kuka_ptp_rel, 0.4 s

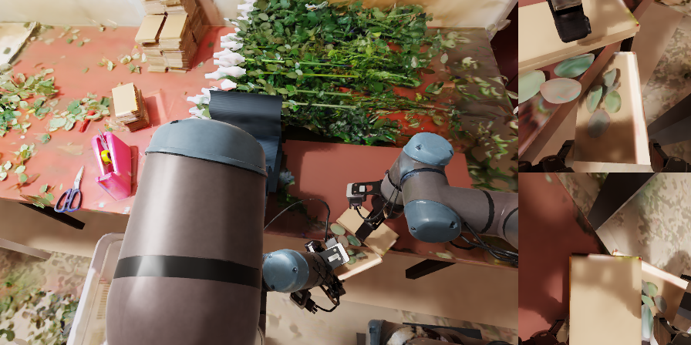R joints 85 -92 141 -126 -82 -55, 299 -160 18, -19 17 -97, -73 63 26, 87. L joints 3 -63 154 -207 -79 -201, 200 -73 -42, 20 -40 -89, -90 -45 0, 78. Camera 51 27 781, 47 14 -87, 9 -99 -11

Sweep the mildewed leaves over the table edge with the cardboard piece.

R: PTP_REL {A1 0.23, A2 -0.15, A3 0.18, A4 -0.06, A5 0.05, A6 0.23}
R: GRIP(87.6)
L: PTP_REL {A1 0.03, A2 0.02, A3 0.59, A4 -0.63, A5 -0.01, A6 0.02}
L: GRIP(37.2)
